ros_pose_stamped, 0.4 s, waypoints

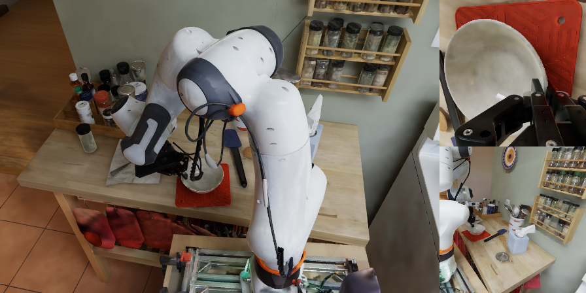R 302 295 50, 4 -45 -89, -7 89 -45, 7. Camera -449 115 964, 70 5 -71, 8 -100 0
pose: {position: {x: 0.3024, y: 0.2949, z: 0.0501}, orientation: {x: -0.038, y: 0.972, z: -0.232, w: 0.011}}
gripper: {position: 0.0068}

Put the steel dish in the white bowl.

pose: {position: {x: 0.3028, y: 0.2951, z: 0.0498}, orientation: {x: -0.038, y: 0.971, z: -0.236, w: 0.011}}
gripper: {position: 0.0383}
